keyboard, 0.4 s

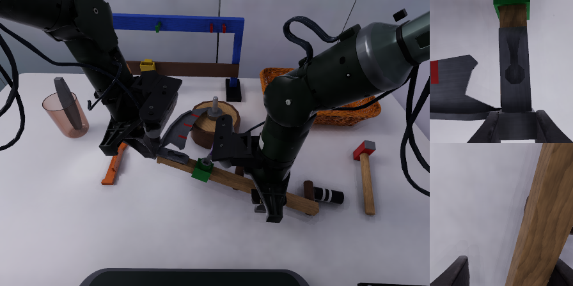R 96 388 214, -2 100 -2, 6 2 100, 51. L -106 331 277, 26 96 -11, -20 -6 -98, 24. Camera 439, 2 76 65, 100 -3 0

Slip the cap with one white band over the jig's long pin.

R> d14 r21 w40 i3 e9 j3 z17 L> d15 f11 x24
